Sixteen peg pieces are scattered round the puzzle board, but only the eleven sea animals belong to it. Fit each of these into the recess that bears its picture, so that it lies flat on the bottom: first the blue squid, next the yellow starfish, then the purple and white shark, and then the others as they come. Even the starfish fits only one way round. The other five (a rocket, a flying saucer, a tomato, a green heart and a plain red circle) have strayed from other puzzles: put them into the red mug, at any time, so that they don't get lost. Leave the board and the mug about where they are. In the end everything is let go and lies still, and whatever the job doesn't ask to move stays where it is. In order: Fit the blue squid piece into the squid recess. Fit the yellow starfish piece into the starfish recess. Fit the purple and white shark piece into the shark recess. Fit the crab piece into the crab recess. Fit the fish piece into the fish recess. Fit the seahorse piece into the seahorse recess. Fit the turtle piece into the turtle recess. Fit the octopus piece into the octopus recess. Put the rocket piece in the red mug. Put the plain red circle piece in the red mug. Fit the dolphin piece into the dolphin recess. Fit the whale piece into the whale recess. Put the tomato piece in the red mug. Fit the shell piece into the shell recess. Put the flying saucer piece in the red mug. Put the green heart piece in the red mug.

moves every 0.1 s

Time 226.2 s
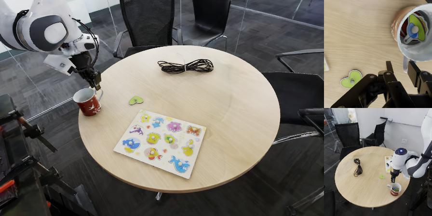C547 R419620393503600500418502557030e390459341

R586524513499498503500
R586539517499498503500
R573550519499497504500
R561555520500497504500
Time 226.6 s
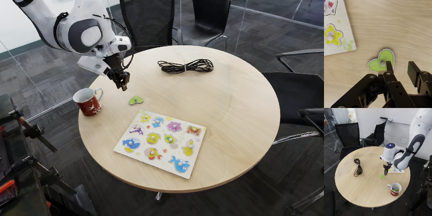C547 R448627396503600500418503557030e404471340

R539551517500498504500
R522545514500498503500
R509531511500498503500
R502519509500498503500
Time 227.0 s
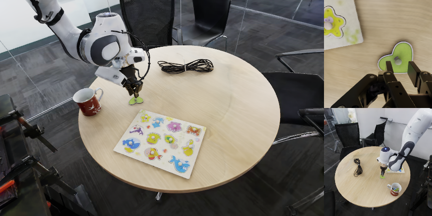C547 R455640399502600500418502557030e410485342

R501508507500498503500
R500501505500498503500
R500498503500498503500
R498498501500498503500
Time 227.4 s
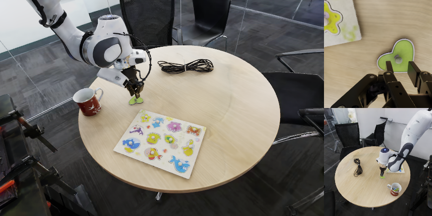C547 R456642400503600500418502557030e410487342

R498499500499498503500
R497499500499498503500
R498499500500499503500
hold
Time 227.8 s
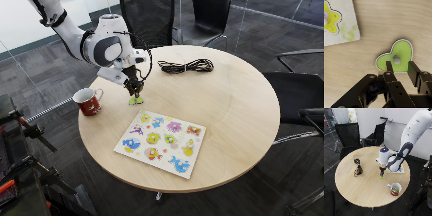C547 R456641400501600500417501556030e411487342

hold
hold
hold
R498500501
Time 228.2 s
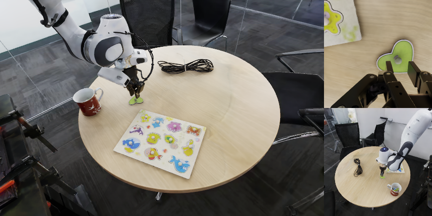C547 R456641400500600500417500556030e412487341

R498500501
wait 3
R500504500
R500508500
R500512500
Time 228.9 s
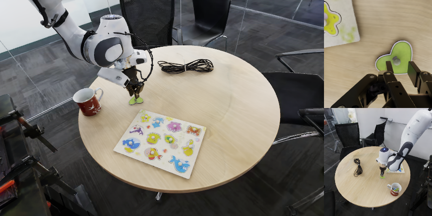C547 R455642400499600500417500556030e412488341

R501515501
R502514502
R503512503
R504508504
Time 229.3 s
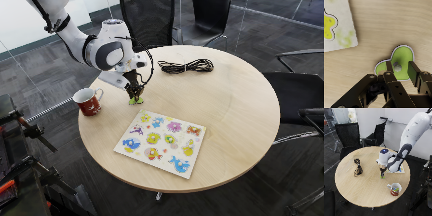C547 R455646399499600499417499556030e412491341

R504505504
R504503504
R503502503
R503502503
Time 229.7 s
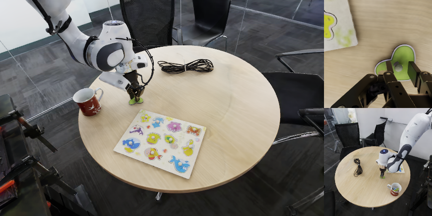C547 R455646400499600499417499556030e412492342

R503502502
R502502502
R502501501
R502501500500499499470
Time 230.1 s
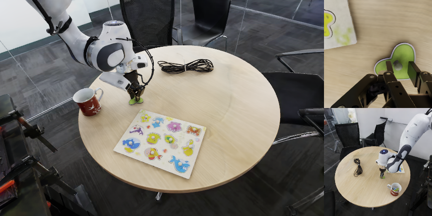C547 R455647401499600500417500556028e412492342

R502500499500500499470
R501500499500500499473
R500500500500500500484
R499497499500500500488
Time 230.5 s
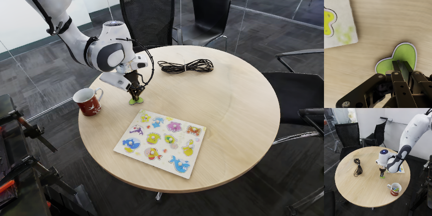C547 R456647401500600500417500556012e412492342

R499495499500500500488
R499484499500500500488
R499472499
R498457498
R496444496
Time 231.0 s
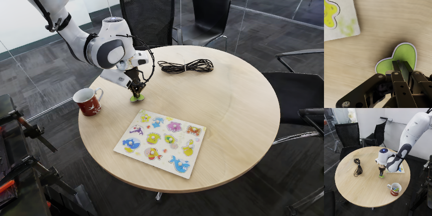C547 R458642403502600502417501556012e411489342

R485437492
R474433487497500503490
R447436481497500503490
R426440477497500503490
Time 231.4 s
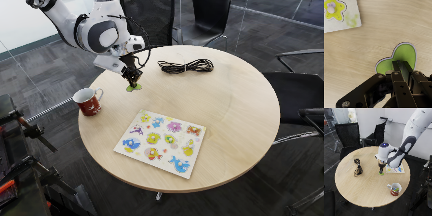C547 R456629404503600502416501555012e409478340

R405453472497501503490
R395463470498502502490
R393474468
R396481466
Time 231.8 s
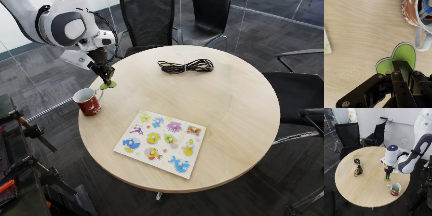C547 R426620400500600501416500554012e396463340

R412487468
R426490471
R452494477
R472496481
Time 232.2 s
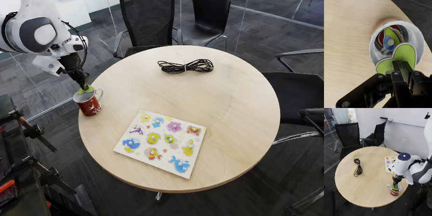C547 R406621395500600500416500554012e386459343

R488495485
R496493488
R497492490
R496492492
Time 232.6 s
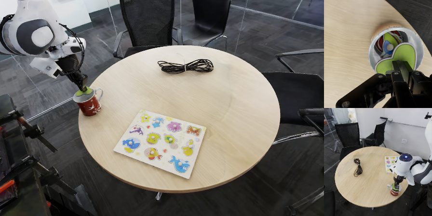C547 R405622393501600500416501555012e385458343

R495492492
R494492492
R495492493
R496493495
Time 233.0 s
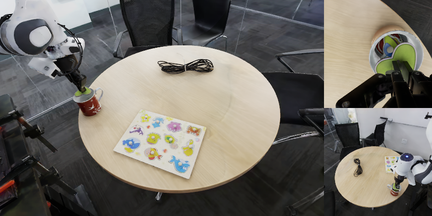C547 R404621392501600500417501556012e384457343

R497495497
R498497499
hold
R499501501
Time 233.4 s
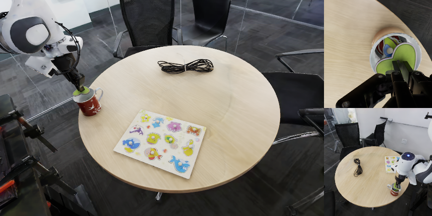C547 R403619391501600500417501556012e384456342

R499502502
R500502501
R501502501
R501502501
R501502501
R501502501
R501502501
R501502501
R503503504
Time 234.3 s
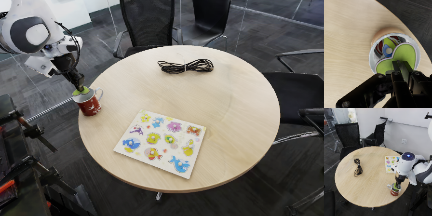C547 R403619391501600500417500556012e384456342

R504505506
R504508506
R503512505
R502517504
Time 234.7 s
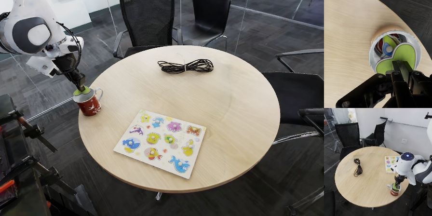C547 R404620392501600500417500556012e384457342

R501520503
R501521504
R502522504
R502521505
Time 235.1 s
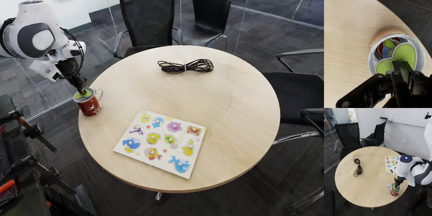C547 R403624392500600499417500556012e386460344

R503519505
R502516503
R501513500
R501509500
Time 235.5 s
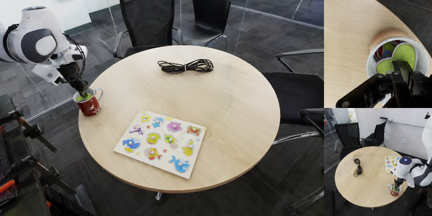C547 R403628391499600499417500556012e386463346

R502506500
R502505501
R503504501
R503504501
R503504501
R503504501
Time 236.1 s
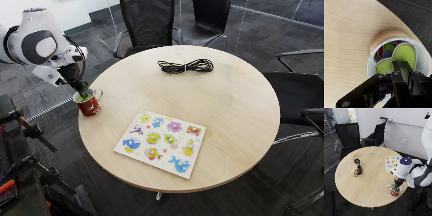C547 R403629391500600500417500556012e387464347

R502503501
R501501502
R500500502
hold
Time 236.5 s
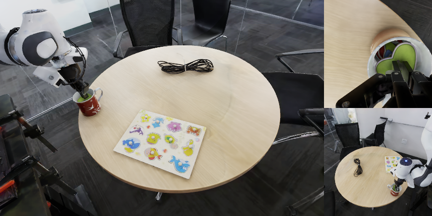C547 R403629391500600500417500556012e386464347

hold
hold
hold
R500499499500500501514
